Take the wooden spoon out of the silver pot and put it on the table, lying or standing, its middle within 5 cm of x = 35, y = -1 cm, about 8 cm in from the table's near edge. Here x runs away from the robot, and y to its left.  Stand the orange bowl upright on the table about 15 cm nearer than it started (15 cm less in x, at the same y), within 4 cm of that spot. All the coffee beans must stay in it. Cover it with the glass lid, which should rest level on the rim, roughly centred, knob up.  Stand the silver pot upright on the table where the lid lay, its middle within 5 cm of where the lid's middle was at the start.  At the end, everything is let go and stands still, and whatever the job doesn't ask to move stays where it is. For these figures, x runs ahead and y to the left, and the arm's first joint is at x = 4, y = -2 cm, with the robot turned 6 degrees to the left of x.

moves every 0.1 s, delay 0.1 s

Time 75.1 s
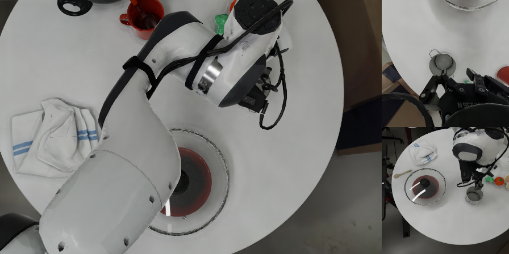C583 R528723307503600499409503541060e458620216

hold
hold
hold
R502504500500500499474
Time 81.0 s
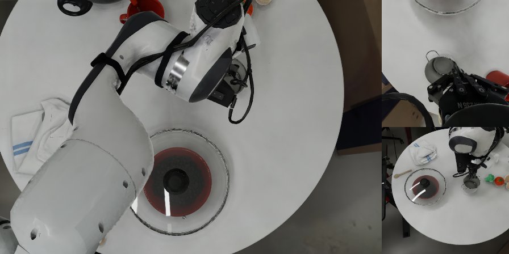C583 R511727310502600498409502540004e452615217

R454495494
R454494494501501497496
R455493494502501497496
R455493495502500497496
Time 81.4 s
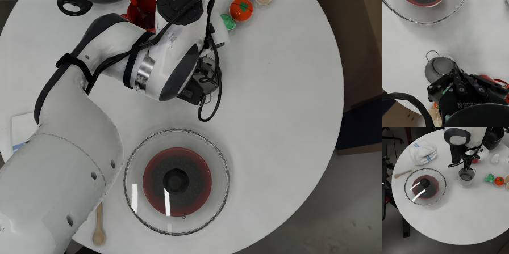C583 R497728311501600497409502541004e446610217

R455493496502500497496
R456494498
R456494499
R456494502
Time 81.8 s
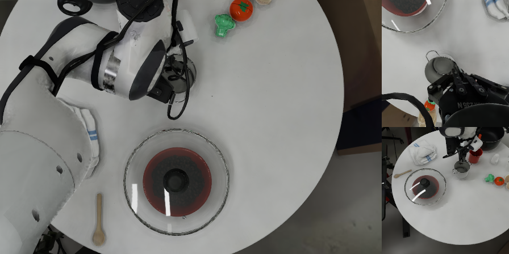C583 R482727312502600497409503540004e440605217

R457495503
R458495506502501498496
R459495507502501498496
R460495509502500498496
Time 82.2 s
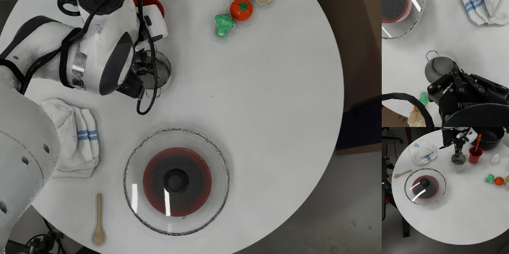C583 R467727315501600497409503541004e434603218

R460495511502500497496
R460495512502500497496
R460496513502501497496
R461496515502501498496
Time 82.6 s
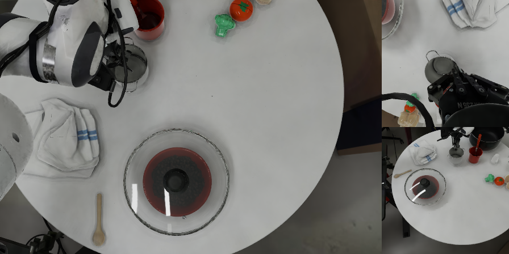C583 R453727319502600497409503541004e429603219

R462496516
R463497518
R463499518
R476501514
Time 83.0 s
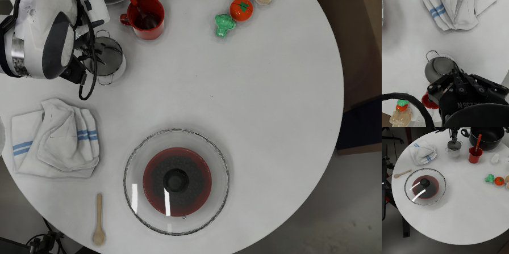C583 R440726323501600499409502541004e424603220

R479506513
R482508512
R482510513
R488508511
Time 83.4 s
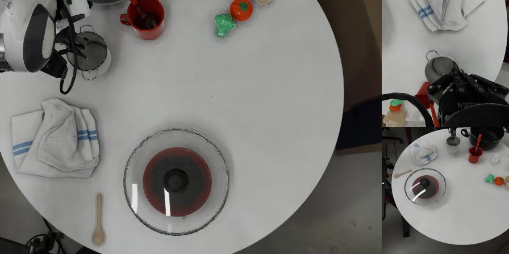C583 R431726326501600499409502541004e421605221

R493511509
R498513507
R500514505
R501514505
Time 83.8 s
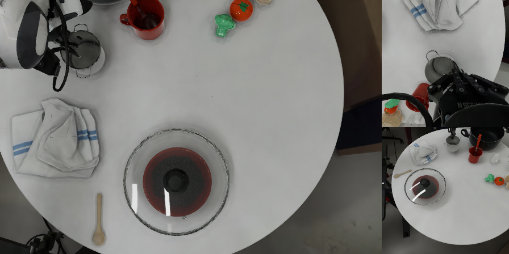C583 R428729327501600498409502541004e419608223

R500513506
R500512507
R499511508
R500511508
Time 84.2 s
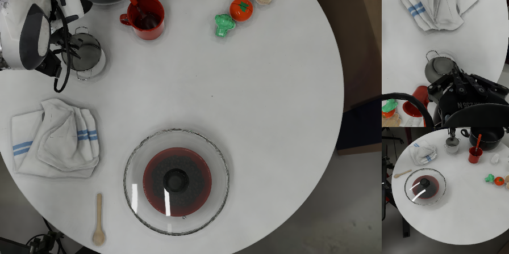C583 R427733327501600497409502541004e419610224

R500508508502500497496
R501506507502500497496
R502504507502500498496
R502502508502500498496
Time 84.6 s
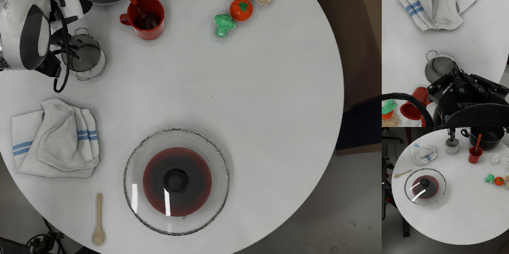C583 R427734327502600497409503541004e419611225

R503502508502500498496
R503502507
R502503506
R502503504
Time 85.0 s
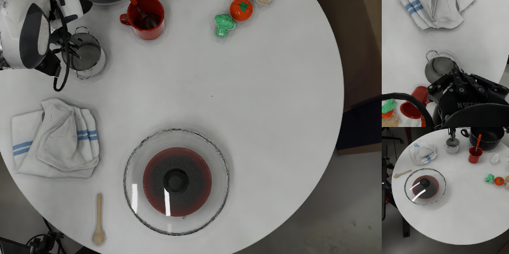C583 R427734328502600497409503541004e419611225

R501502503
R501501502
hold
hold
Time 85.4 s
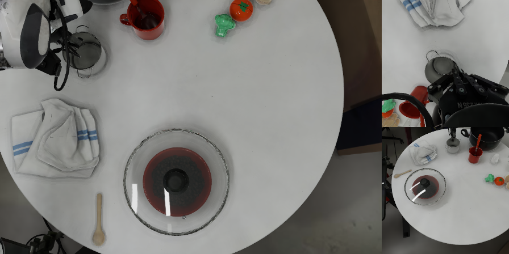C583 R427735329503600498409504541004e419612225

R502499499
R501499499
hold
hold
R500499499500500500540
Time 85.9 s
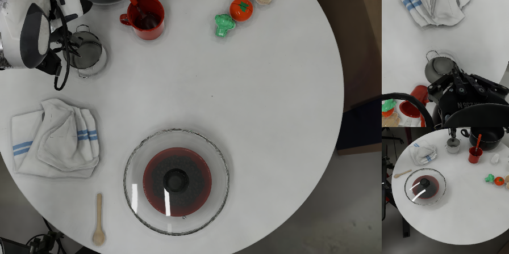C583 R427735329504600498409504541004e419612225

R500499499500500500540
R500499499500500500540
R500499499500500500540
R500486499500500500540
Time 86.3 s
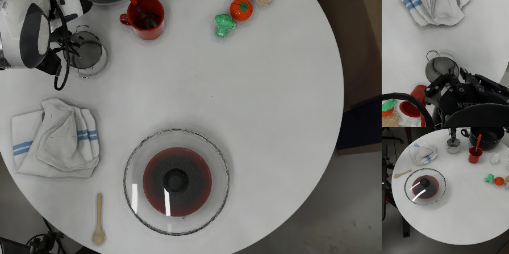C583 R427735329504600499409504541028e418612225

R500474498500500500540
R499462497500500500540
R499454493499500500535
R497453485497500500526
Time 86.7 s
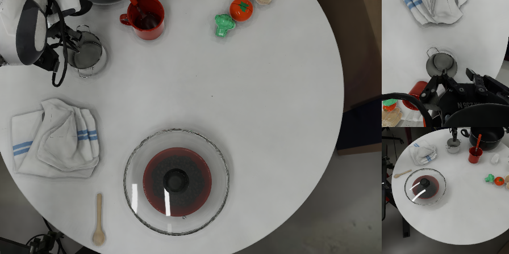C583 R428729332504600501409503541062e418610224

R496454478496500500518
R494457470496500500509
R492460465496500500500
R494472468496500500500
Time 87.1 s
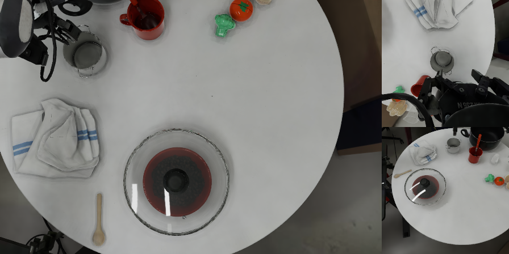C583 R426716331504600502409503541084e418603220

R496483473496500500500
R499492478496500500500
R500498482496500500500
R500499488
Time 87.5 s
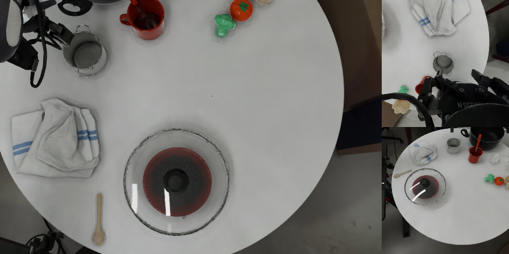C583 R425711326504600500409503541084e417597216

R500498493
R500497498
R500498500
R499499502
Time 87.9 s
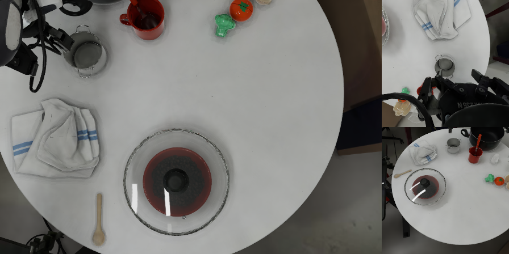C583 R425711323504600498409504541084e417596215

R499500502
hold
hold
hold
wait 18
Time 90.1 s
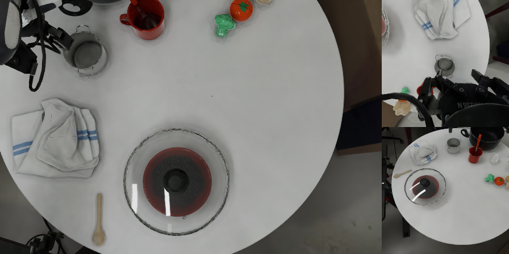C583 R425711323504600498409504541084e417596215

hold
hold
hold
hold
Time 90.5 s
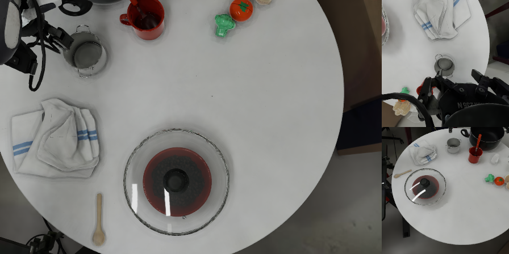C583 R425711323504600498409504541084e417596215

done
